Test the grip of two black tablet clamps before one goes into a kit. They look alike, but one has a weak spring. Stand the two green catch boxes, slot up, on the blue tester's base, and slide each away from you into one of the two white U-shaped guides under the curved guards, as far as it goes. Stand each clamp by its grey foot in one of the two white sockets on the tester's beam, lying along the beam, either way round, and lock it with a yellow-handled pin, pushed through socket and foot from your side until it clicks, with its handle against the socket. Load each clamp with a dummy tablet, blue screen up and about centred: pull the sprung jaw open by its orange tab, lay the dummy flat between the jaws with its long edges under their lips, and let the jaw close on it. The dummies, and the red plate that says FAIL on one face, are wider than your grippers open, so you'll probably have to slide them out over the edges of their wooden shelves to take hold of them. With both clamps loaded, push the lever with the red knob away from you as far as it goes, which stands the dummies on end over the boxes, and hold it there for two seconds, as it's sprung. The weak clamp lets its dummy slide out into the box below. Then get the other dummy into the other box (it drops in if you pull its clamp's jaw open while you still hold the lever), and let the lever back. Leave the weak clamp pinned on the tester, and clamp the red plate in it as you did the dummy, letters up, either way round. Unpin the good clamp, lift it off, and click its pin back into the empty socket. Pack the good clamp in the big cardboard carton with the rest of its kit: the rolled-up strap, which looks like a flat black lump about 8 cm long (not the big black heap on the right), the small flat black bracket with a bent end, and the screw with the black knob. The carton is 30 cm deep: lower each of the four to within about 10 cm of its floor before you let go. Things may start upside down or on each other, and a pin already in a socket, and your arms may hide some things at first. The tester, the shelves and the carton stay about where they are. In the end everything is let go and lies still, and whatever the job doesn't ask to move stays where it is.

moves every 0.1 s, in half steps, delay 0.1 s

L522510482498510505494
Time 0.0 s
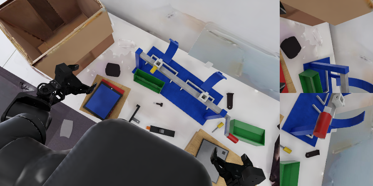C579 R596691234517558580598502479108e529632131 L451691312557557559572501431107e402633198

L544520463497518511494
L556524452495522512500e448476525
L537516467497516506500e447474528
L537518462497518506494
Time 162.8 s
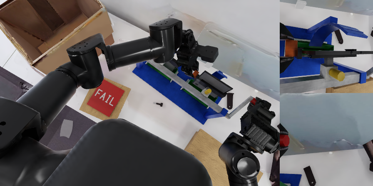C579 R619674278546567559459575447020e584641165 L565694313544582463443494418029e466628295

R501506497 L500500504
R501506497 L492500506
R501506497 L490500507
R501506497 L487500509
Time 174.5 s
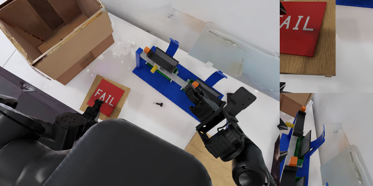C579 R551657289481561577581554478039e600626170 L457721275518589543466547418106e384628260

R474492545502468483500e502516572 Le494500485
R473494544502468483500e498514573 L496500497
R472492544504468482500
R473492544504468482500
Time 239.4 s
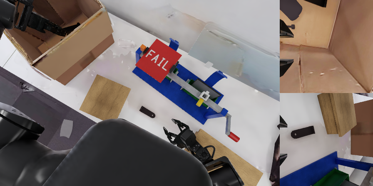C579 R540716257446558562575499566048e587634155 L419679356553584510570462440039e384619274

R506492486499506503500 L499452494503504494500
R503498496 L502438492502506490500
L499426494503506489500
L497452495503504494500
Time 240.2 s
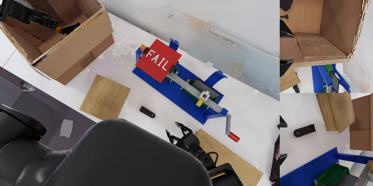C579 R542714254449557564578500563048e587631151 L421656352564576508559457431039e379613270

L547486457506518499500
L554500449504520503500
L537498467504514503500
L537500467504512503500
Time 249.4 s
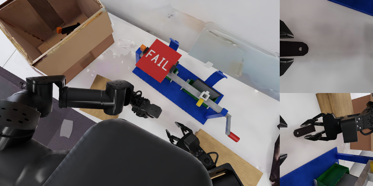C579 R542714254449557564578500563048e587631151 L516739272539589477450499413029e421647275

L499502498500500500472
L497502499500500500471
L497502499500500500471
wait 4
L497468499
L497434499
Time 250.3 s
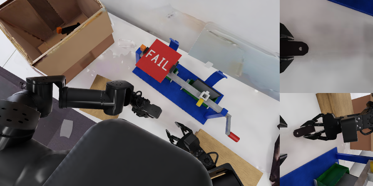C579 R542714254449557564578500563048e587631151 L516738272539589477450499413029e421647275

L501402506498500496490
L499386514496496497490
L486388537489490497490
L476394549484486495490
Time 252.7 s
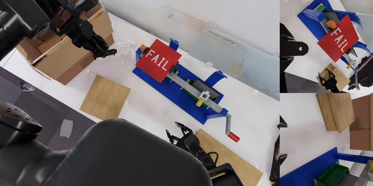C579 R542714254449557564578500563048e587631151 L473655321564571469505456410029e386616280

L445484550499478503490
L465490532500486500490
L465490532499486503490e486480496
L454488542499482503490e487476498
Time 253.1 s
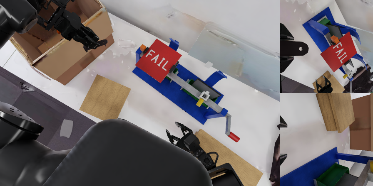C579 R542714254449557564578500563048e587631151 L464653328566571476517455412029e383614278

L444484552502480504490
L464490530501488502490
L465490532499486503490
L454488542499482503490
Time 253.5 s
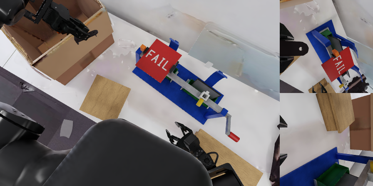C579 R542714254449557564578500563048e587631151 L456651336567573484527456415029e381611277

L446484551501478502490
L465488532501486502490
L465490532499486503490
L453486543499482503490
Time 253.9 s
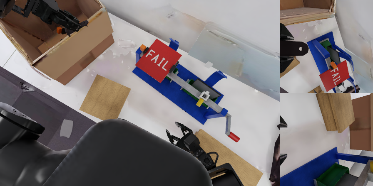C579 R542714254449557564578500563048e587631151 L447650344567574491538456419029e381609277

L444482552501478502490
L465486532500486500490
L467488531501486502490e495474507
L454486542499482503490e495468512
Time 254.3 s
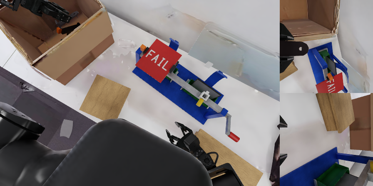C579 R542714254449557564578500563048e587631151 L438648352566575499548456424029e380606278

L444484552500480504490
L466490534501486502490
L471508531501486502490
L464528539498480505490
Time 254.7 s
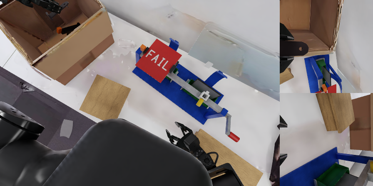C579 R542714254449557564578500563048e587631151 L429646360564576507558458430029e380602281

L462534543498478505490
L483546527497486504490
L499562514497490504490e510520506
L506572508497492504490
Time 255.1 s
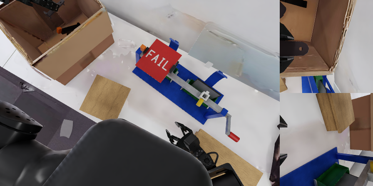C579 R542714254449557564578500563048e587631151 L423656367559579514568460439029e382604283

L505544504
L508544502499496503490
L506554508500494504490
L511570503497494504490
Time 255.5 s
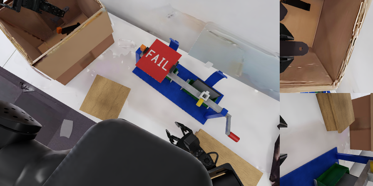C579 R542714254449557564578500563048e587631151 L424669368555582516573462443029e385609283

L507544505
L509544504498496501490
L506556508500494504490
L511572503497494504490
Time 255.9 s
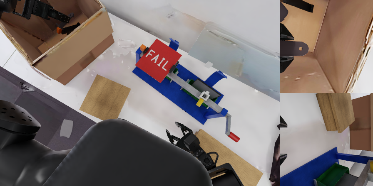C579 R542714254449557564578500563048e587631151 L424681369552584517576464446029e389615284

L509544504
L507542505499494503490
L507556510500492504490
L514570504497494504490
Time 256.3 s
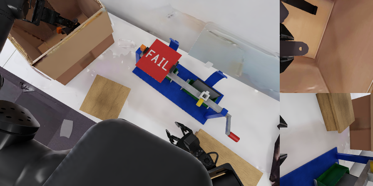C579 R542714254449557564578500563048e587631151 L424691370549585519579466450029e392620284

L509544504
L508542507499496503490
L507556510500494504490
L514570504497494504490
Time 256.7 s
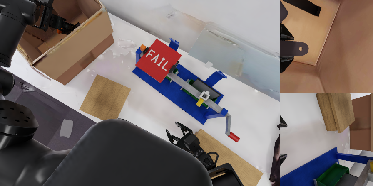C579 R542714254449557564578500563048e587631151 L425702371545587519582468453029e397624286

L509544504
L510536506498496501490
L507538510501494502490
L511540503499496503490
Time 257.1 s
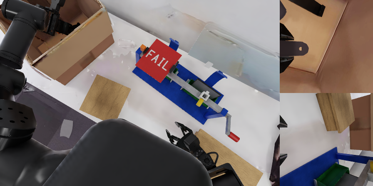C579 R542714254449557564578500563048e587631151 L426713372542589520585470456029e403628288

L506526503
L507518505500498500490
L507516505
L507516505500498500490
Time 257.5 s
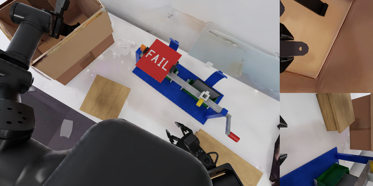C579 R542714254449557564578500563048e587631151 L426719372540589520586471458029e408630289

L507512505
L506510503500498500490
L505510504
L505510504
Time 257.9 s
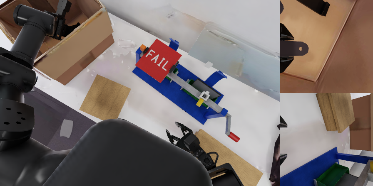C579 R542714254449557564578500563048e587631151 L426722372539590520587471459029e410630290

L506510503500498500490
L506504503
L506498503
L505496504
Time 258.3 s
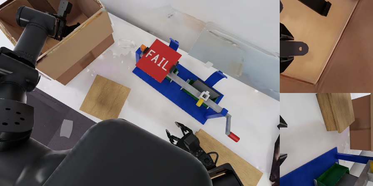C579 R542714254449557564578500563048e587631151 L427724372539590520587472460029e412630291

L505498504
L505498504
L506498503
L506496503
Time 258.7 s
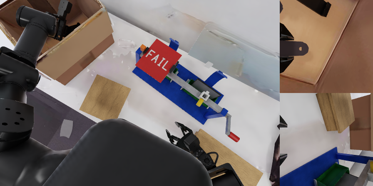C579 R542714254449557564578500563048e587631151 L426724372538590521587472460029e412630291

L505496502
L505498502
L503498501
hold
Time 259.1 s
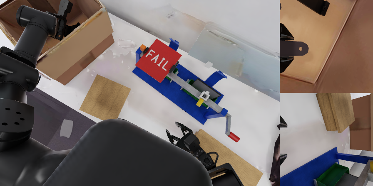C579 R542714254449557564578500563048e587631151 L427724373539590521587472460029e412630291

hold
L501498502500500500522
L501498502500500500522
L502500499500500500519
L502500499500500500505
hold
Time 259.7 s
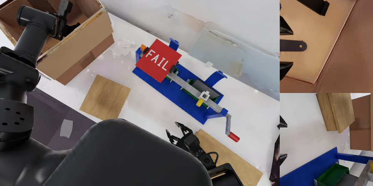C579 R542714254449557564578500563048e587631151 L427724373539590521587472460049e412630291

hold
hold
L494452494
L491406487500504500500
L480382492503506501500
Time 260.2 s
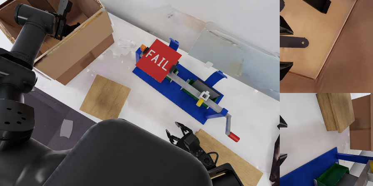C579 R542714254449557564578500563048e587631151 L427715371539590520587471460049e406629288

L485386488503506501500
L485386485503506501500
L484384486
L483386489501504502500
